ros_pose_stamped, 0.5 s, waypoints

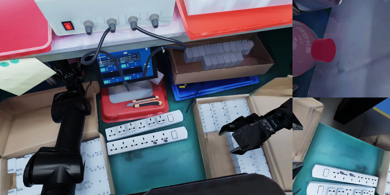R 220 -227 268, -14 39 -91, 94 34 0, 55. L 684 348 128, 88 32 -35, 35 -94 1, 106. Camera 167 51 918, 35 -5 -94, -14 -99 0
right_pose: {position: {x: 0.2204, y: -0.2267, z: 0.2683}, orientation: {x: -0.560, y: -0.800, z: -0.124, w: 0.175}}
right_gripper: {position: 0.0551}
left_pose: {position: {x: 0.6840, y: 0.3479, z: 0.1277}, orientation: {x: -0.809, y: -0.149, z: -0.560, w: 0.097}}
left_gripper: {position: 0.1063}

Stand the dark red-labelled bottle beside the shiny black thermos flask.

right_pose: {position: {x: 0.2204, y: -0.2267, z: 0.2684}, orientation: {x: -0.560, y: -0.800, z: -0.124, w: 0.174}}
right_gripper: {position: 0.0559}
left_pose: {position: {x: 0.5481, y: 0.3099, z: 0.1791}, orientation: {x: -0.792, y: -0.101, z: -0.598, w: 0.071}}
left_gripper: {position: 0.1062}
